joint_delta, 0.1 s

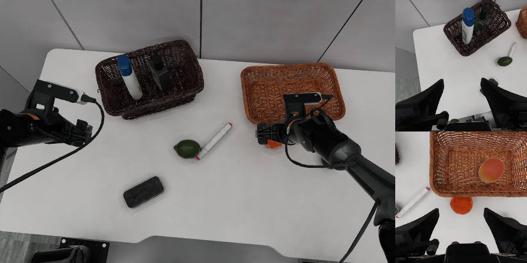R joints 21 104 -60 -12 31 23, 370 -177 101, 34 6 -94, 16 -99 0, 99. L joints 12 72 -55 -12 55 26, 290 329 236, 42 -8 -90, -18 -98 0, 81. Camera 69 21 855, 35 3 -94, 9 -100 0

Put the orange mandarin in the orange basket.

R496511502500488499501 L500500500500500500501
